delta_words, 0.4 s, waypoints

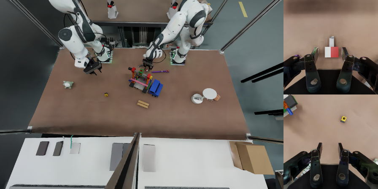R -386 690 433, 2 100 -3, -81 0 -58, 40. L 70 1032 686, -19 91 -37, -89 0 45, 50. Camera 1053, 0 95 31, 100 0 0

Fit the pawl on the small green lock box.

R right 0 tipaway 0 L left 1 away 2 tipaway 1
